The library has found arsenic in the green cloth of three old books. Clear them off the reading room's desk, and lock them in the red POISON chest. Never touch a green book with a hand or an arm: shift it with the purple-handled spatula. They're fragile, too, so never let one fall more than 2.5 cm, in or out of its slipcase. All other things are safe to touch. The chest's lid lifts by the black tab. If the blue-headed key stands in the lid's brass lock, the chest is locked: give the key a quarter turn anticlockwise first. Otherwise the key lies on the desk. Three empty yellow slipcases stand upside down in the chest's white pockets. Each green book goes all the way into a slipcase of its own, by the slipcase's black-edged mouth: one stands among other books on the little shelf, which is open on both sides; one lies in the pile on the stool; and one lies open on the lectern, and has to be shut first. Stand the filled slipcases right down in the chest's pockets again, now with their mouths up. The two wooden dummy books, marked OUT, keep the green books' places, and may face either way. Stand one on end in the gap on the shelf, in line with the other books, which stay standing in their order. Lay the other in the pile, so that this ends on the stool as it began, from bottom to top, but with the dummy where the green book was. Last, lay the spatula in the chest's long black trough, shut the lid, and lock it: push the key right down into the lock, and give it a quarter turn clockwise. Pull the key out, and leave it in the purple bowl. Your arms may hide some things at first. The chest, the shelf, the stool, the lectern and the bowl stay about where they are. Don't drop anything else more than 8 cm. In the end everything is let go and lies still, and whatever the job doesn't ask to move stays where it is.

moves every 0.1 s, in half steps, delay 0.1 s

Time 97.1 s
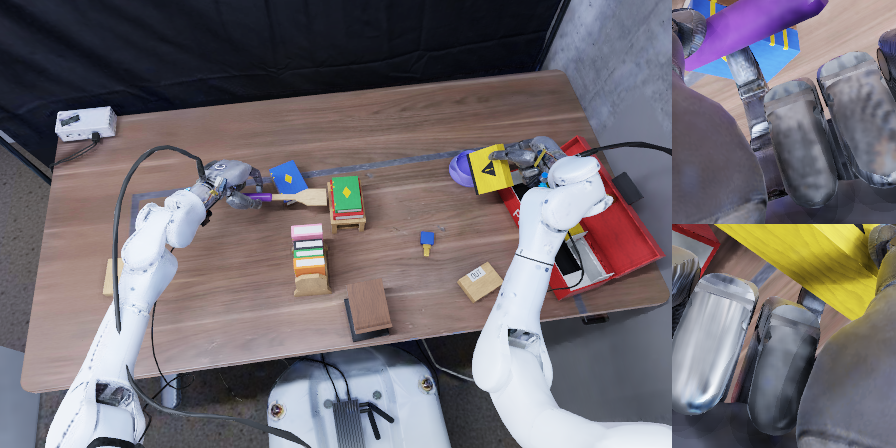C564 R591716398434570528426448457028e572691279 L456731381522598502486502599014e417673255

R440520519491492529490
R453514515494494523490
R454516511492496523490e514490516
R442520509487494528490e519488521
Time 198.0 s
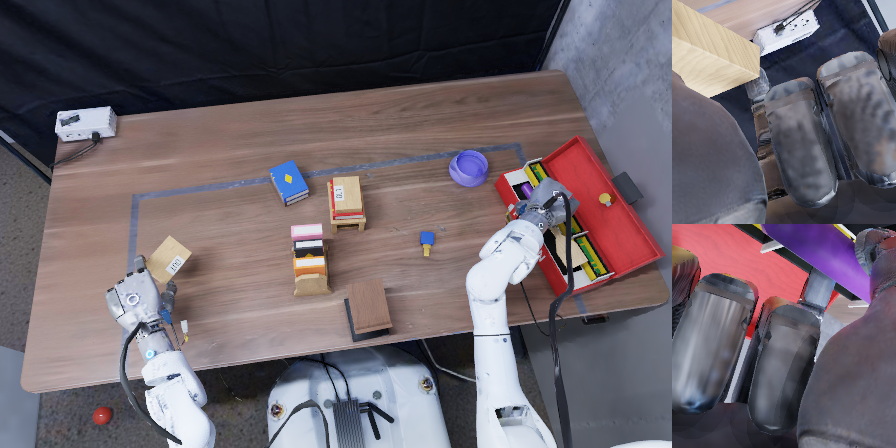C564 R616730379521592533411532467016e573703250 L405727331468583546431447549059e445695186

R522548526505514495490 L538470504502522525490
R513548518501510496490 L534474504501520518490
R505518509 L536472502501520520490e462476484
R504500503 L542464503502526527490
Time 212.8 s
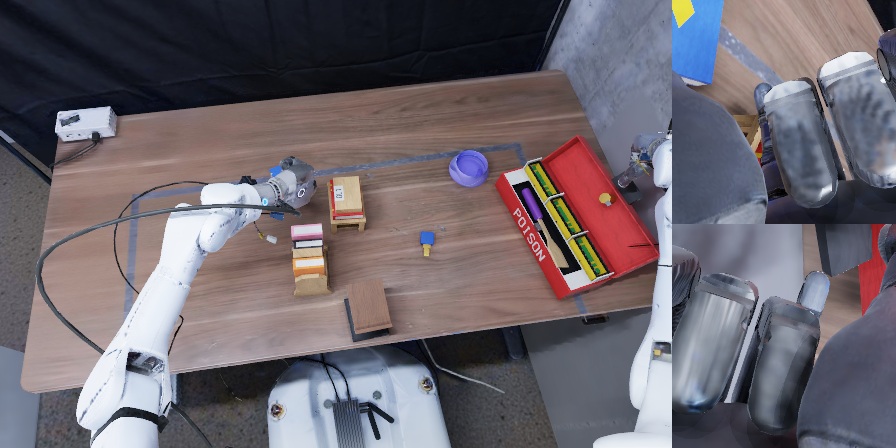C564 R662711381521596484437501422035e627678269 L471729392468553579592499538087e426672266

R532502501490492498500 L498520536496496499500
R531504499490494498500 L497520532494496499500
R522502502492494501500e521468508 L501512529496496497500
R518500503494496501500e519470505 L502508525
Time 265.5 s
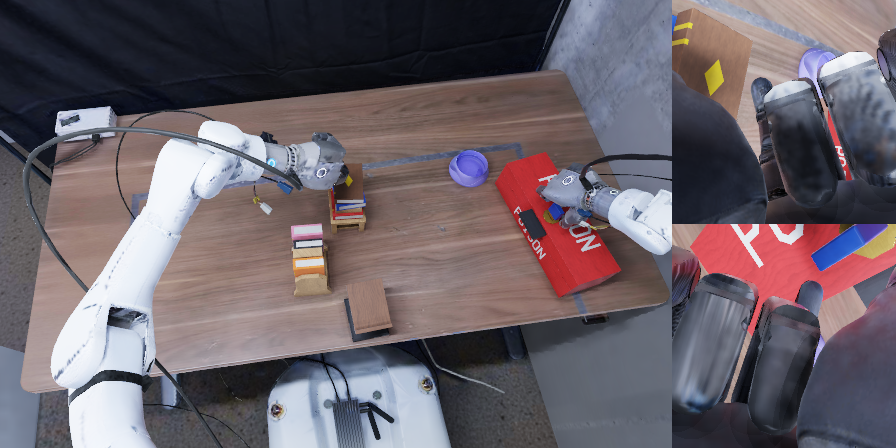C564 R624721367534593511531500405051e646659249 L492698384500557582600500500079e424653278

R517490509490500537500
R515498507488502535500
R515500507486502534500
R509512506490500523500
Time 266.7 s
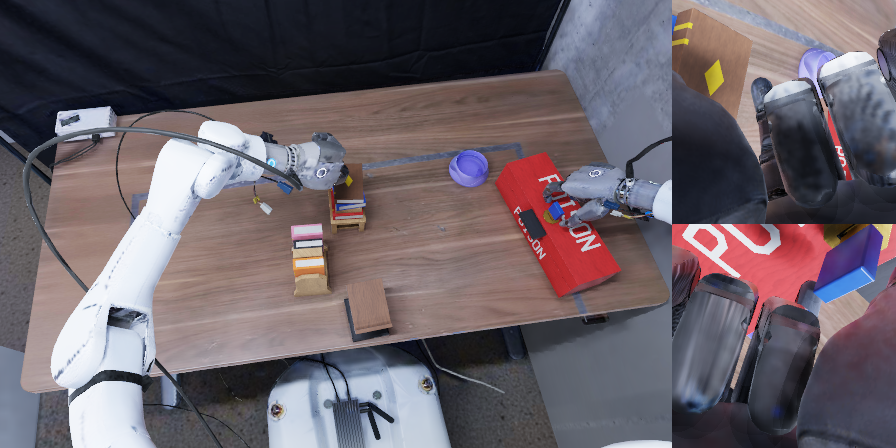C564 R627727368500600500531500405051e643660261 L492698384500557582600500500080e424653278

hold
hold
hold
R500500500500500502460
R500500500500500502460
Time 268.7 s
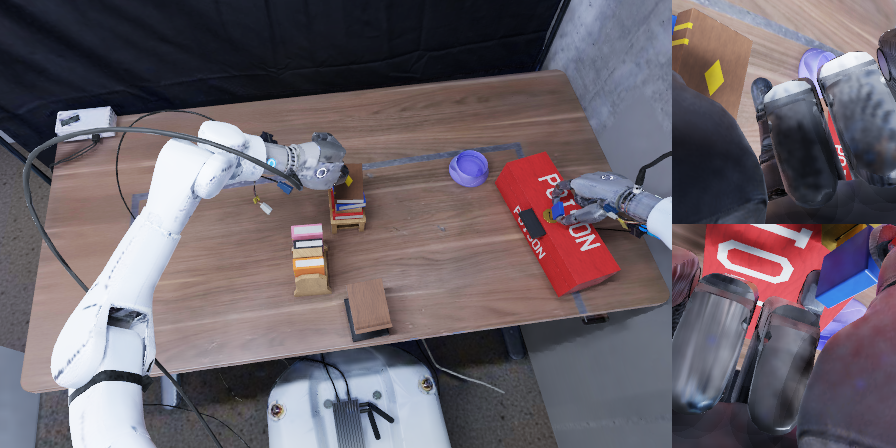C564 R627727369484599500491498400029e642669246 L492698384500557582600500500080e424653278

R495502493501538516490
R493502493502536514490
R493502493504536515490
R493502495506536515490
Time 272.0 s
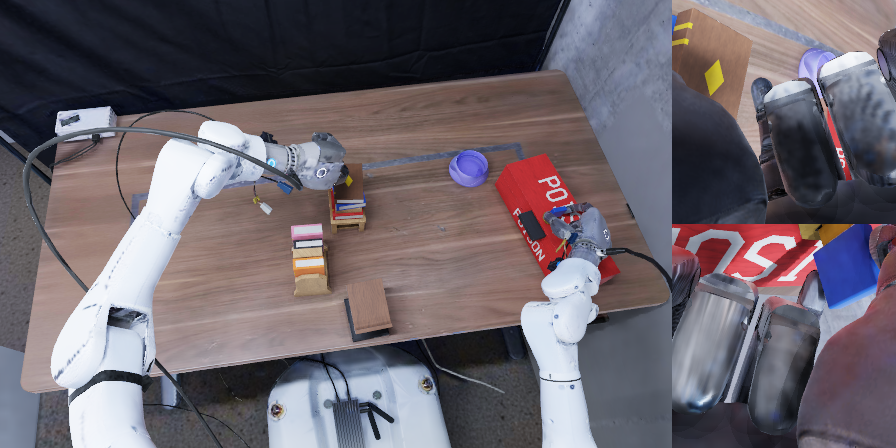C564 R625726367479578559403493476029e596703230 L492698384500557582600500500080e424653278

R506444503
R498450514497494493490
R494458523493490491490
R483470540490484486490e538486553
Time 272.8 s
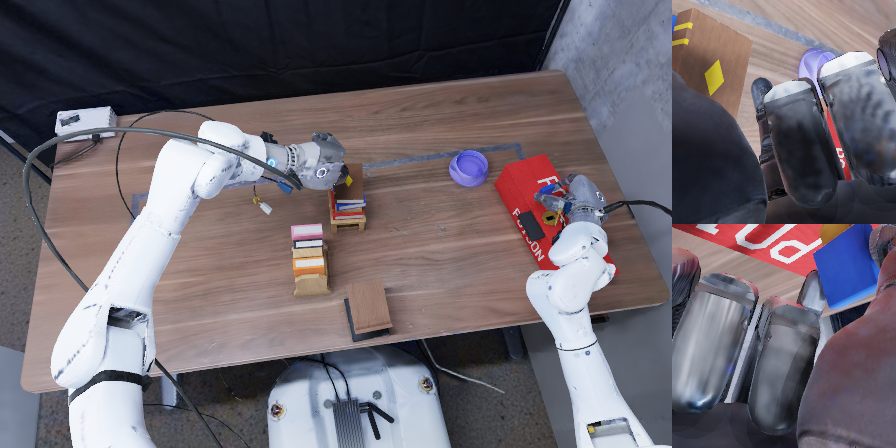C564 R615718378479590539411499454029e612696248 L492698384500557582600500500080e424653278

R465474563482472477490e527460585
R465472565484472477490e515462583
R465476565483474481490
R469478566483474479490
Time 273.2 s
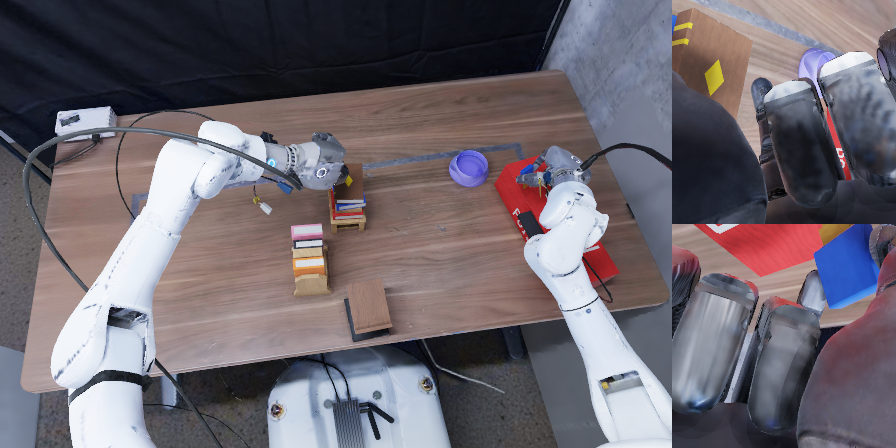C564 R608716388485596523421502439029e617689263 L492698384500557582600500500080e424653278

R467482566481474479490
R465494565481474479490
R465500565483474479490
R468514562483474481490
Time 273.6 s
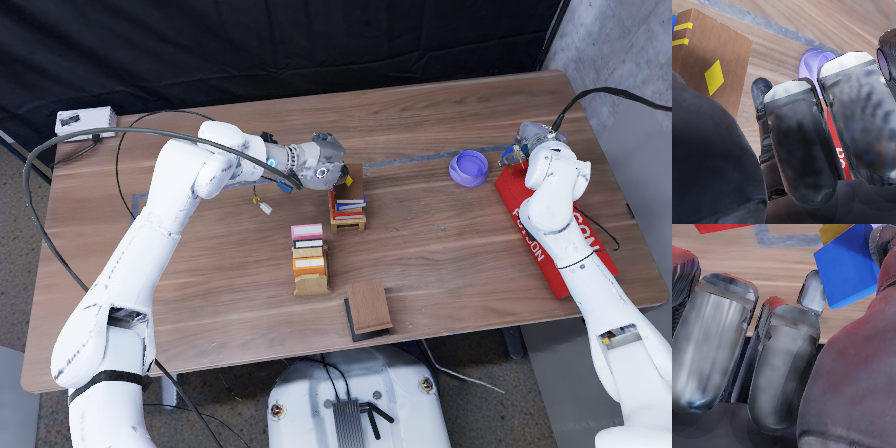C564 R598717400497600504437502423029e615680280 L492698384500557582600500500080e424653278

R470522560483476481490
R481516543490484486490
R483522540492486489490
R483536540490486488490
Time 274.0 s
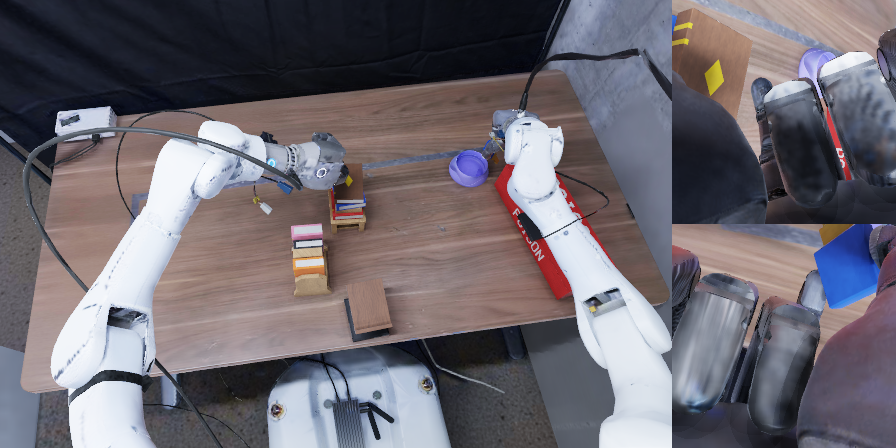C564 R593723408507600495448499415029e610674290 L492698384500557582600500500080e424653278

R479540539490486488490
R492518527495492493490
R499516520499496496490
R501522518499496496490
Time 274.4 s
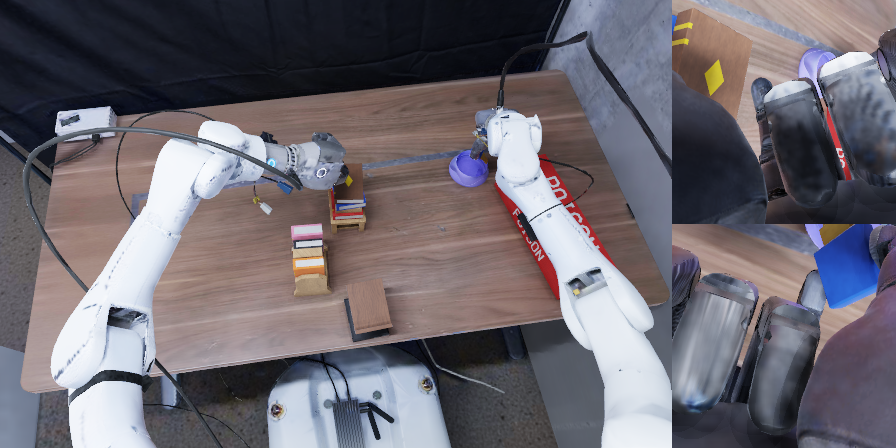C564 R589730413513598489455496411029e604671296 L492698384500557582600500500080e424653278

R498528514
R502520512500498498490
R502512511500498498490
R502508511
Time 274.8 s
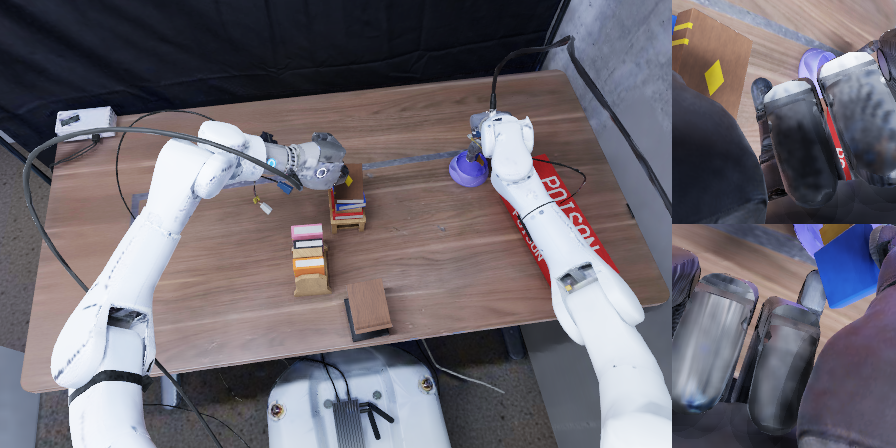C564 R588737414516598487457495410029e600670298 L492698384500557582600500500080e424653278

R502506512500498498490
R502508511
R502506511
R502506511500500498490
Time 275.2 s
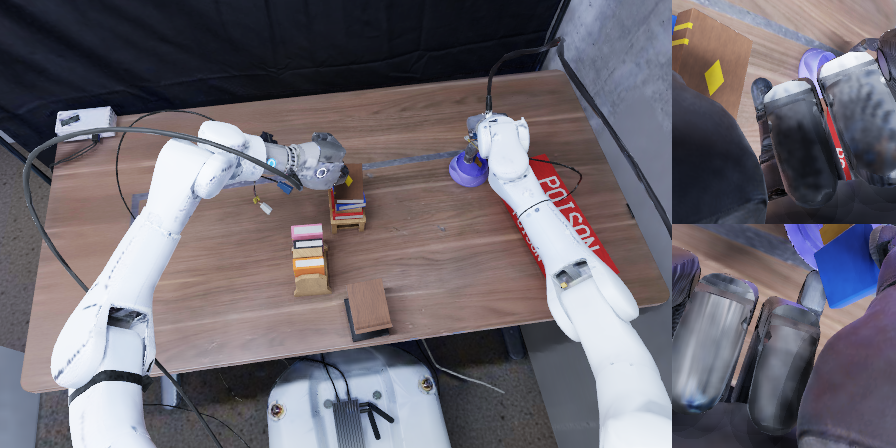C564 R587739415517598486458494409029e599670299 L492698384500557582600500500080e424653278

R503500509
R503494509
R507492507
R507492507
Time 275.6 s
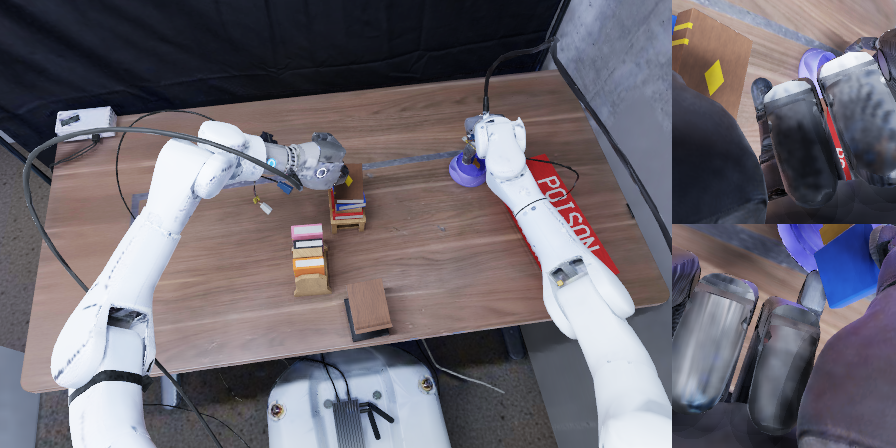C564 R587740415517597485459493409029e597669300 L492698384500557582600500500080e424653278

R507492507
R505492507
R505494505
R503496505
R504498503
hold
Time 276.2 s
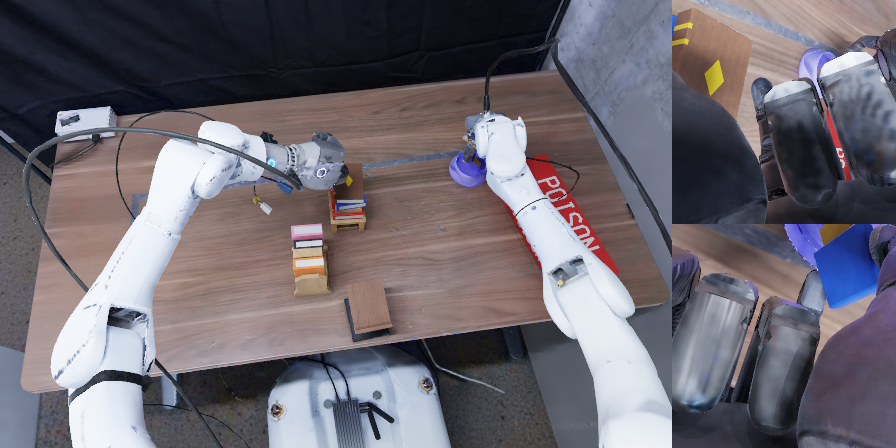C564 R587740416517598486459494409029e598670299 L492698384500557582600500500080e424653278

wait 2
R505504497502496498490
R507508495504494499490
R506514491
R501518492
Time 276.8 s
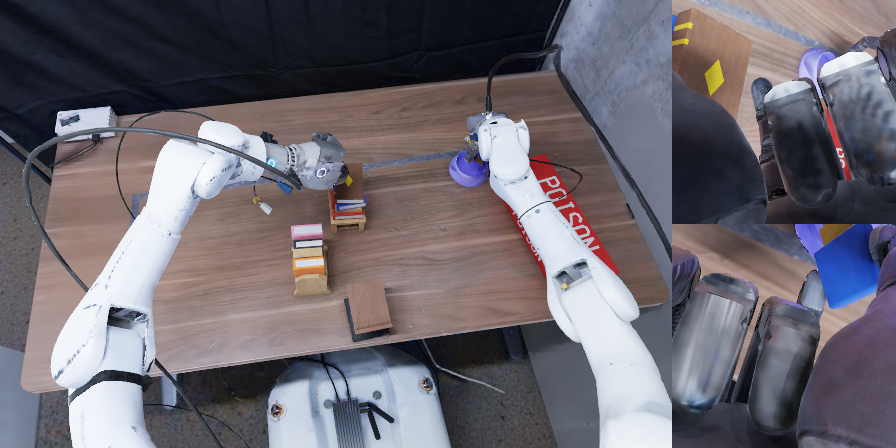C564 R589740416518598489460497408029e599670298 L492698384500557582600500500080e424653278

R497516495
R499518496
R495520495
R495520495
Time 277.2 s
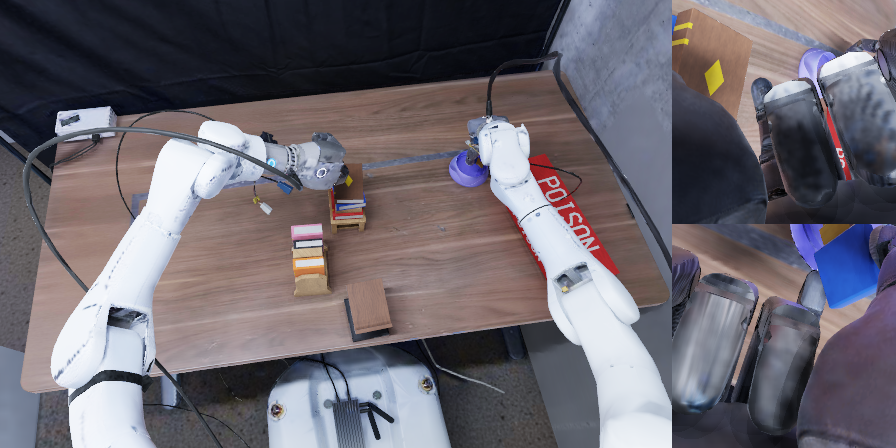C564 R589742416519598489460497408029e599671298 L492698384500557582600500500080e424653278

R494520497
R494520497
R495520495
R494512497
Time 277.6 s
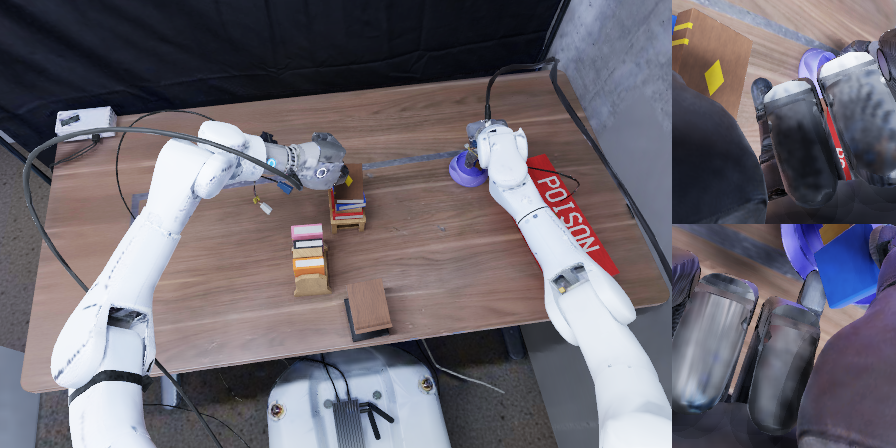C564 R589745416518598489460497408029e598672298 L492698384500557582600500500080e424653278

R494508497
R492506497
R492504497
R492504497
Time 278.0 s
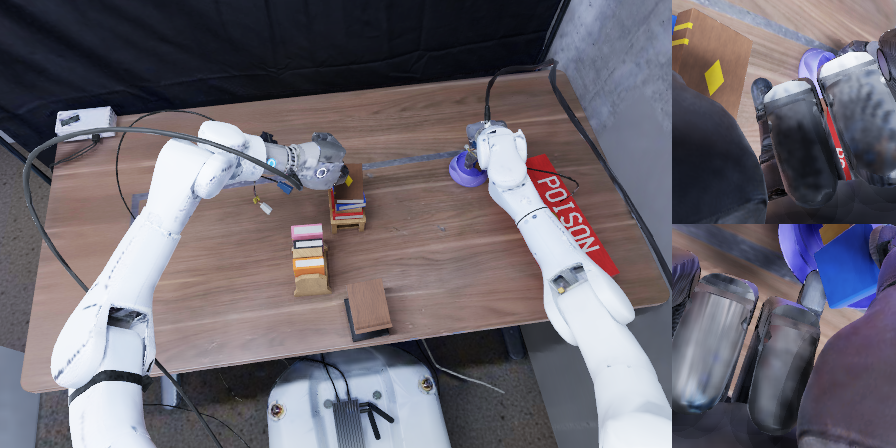C564 R589746416518598489460497408029e598672298 L492698384500557582600500500080e424653278

R496504497
R496504497
hold
hold
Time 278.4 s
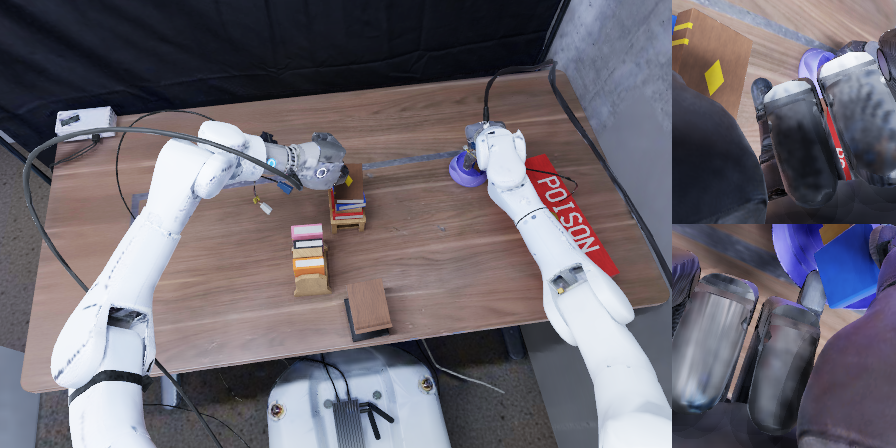C564 R589746415518598489461497408029e598672298 L492698384500557582600500500080e424653278

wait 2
R500500500500500498514
R500500500500500498514
R500498500500498500514
hold
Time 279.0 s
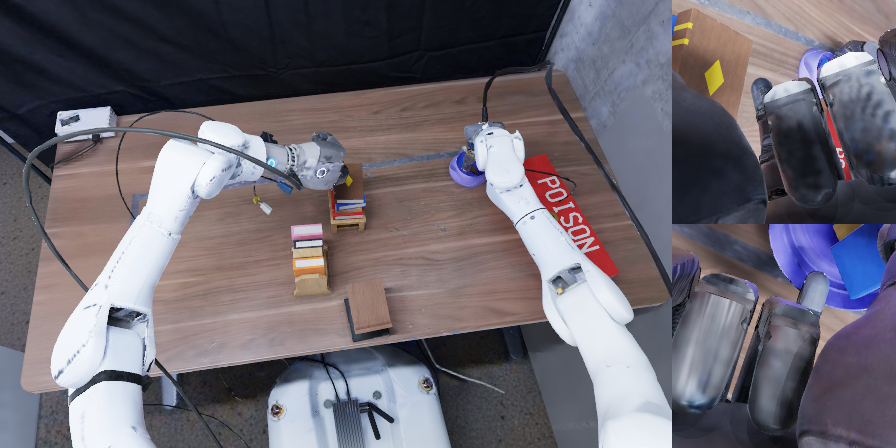C564 R588746415519598489462497408037e598672298 L492698384500557582600500500080e424653278

R504500501
R504500501
hold
R500494502
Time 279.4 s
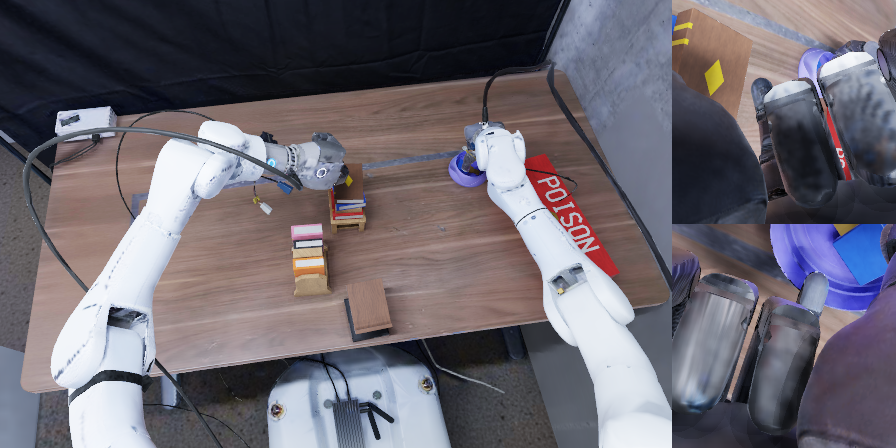C564 R588746415519598488461496408037e598672298 L492698384500557582600500500080e424653278

R500490502
R502472502
R502454502
R505436505
R505428505
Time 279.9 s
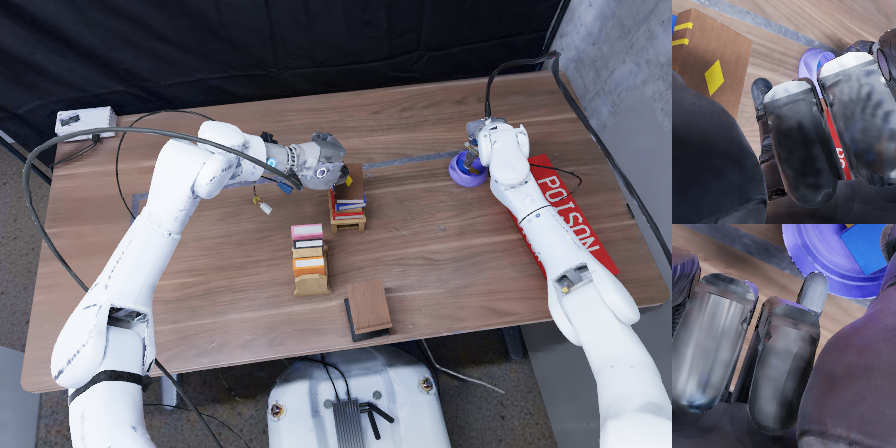C564 R589741415519597488462496408037e600671298 L492698384500557582600500500080e424653278

R527422510
R544420513
R569418513
R581418515
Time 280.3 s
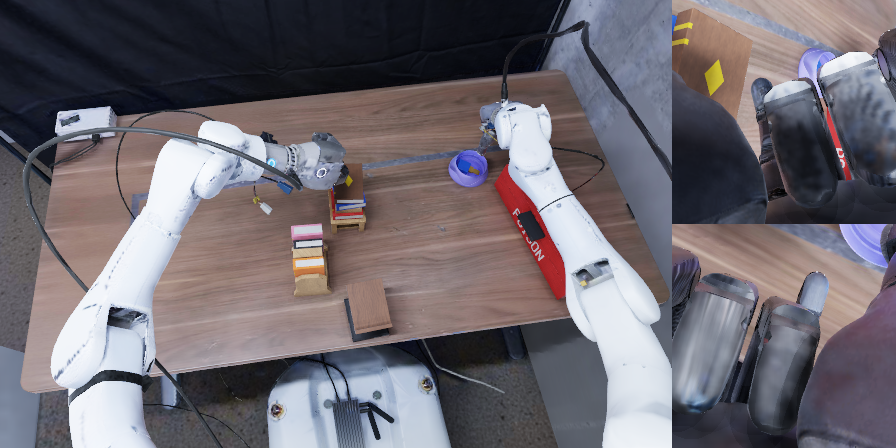C564 R597725416519597488462496408037e606667298 L492698384500557582600500500080e424653278

R555448513
R519478507
R496500499
R496500499
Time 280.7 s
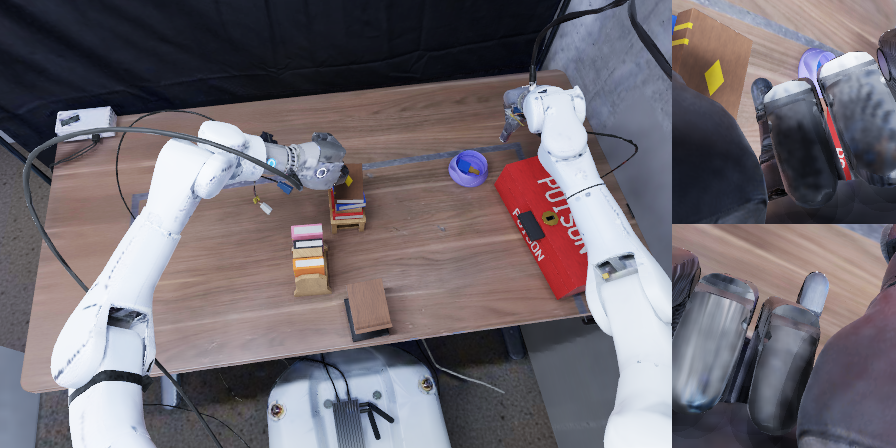C564 R604719418519598489461497408037e610663298 L492698384500557582600500500080e424653278

hold
hold
hold
hold
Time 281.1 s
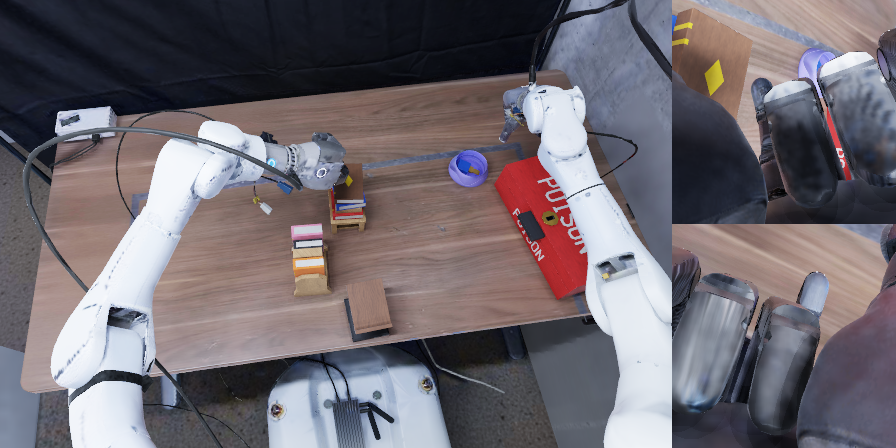C564 R604719418519598489461497408037e610663298 L492698384500557582600500500080e424653278

hold
hold
hold
hold
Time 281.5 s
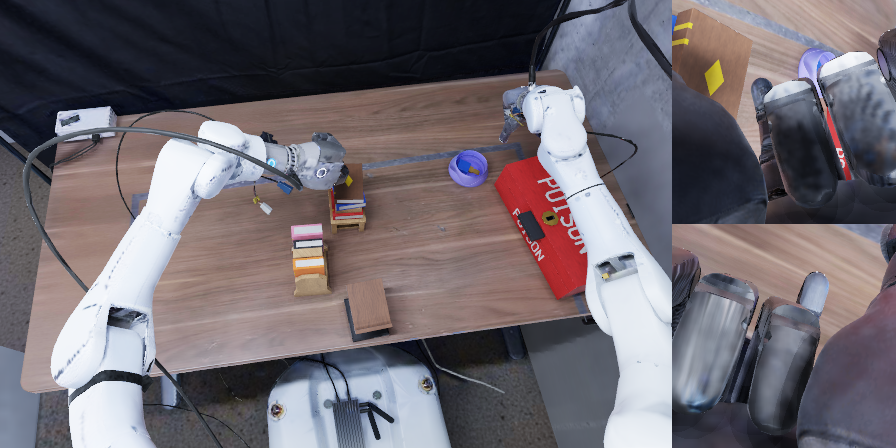C564 R604719417519598489462497408037e610663298 L492698384500557582600500500080e424653278

hold
hold
hold
hold
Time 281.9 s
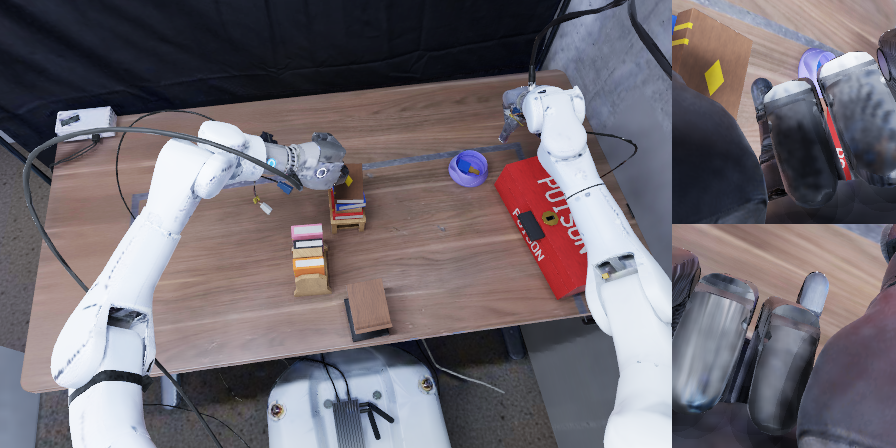C564 R604719417519598489462497408037e610663298 L492698384500557582600500500080e424653278

done
